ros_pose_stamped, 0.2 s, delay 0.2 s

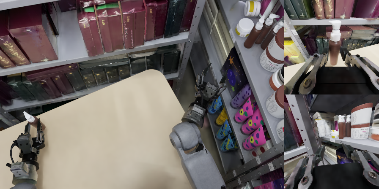R 579 -382 232, 81 -59 -1, -59 -81 -1, 61. L 501 330 140, 97 -1 -25, -2 -100 0, 33. Camera 109 -29 1181, 39 -5 -92, -14 -99 0
right_pose: {position: {x: 0.5794, y: -0.3822, z: 0.2317}, orientation: {x: 0.674, y: -0.221, z: 0.671, w: 0.215}}
right_gripper: {position: 0.0611}
left_pose: {position: {x: 0.5012, y: 0.3299, z: 0.1397}, orientation: {x: 0.791, y: -0.007, z: 0.612, w: 0.003}}
left_gripper: {position: 0.0333}

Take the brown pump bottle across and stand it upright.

right_pose: {position: {x: 0.6183, y: -0.4683, z: 0.2465}, orientation: {x: 0.651, y: -0.273, z: 0.655, w: 0.271}}
right_gripper: {position: 0.0619}
left_pose: {position: {x: 0.4952, y: 0.4052, z: 0.1017}, orientation: {x: 0.791, y: 0.066, z: 0.606, w: -0.052}}
left_gripper: {position: 0.0000}
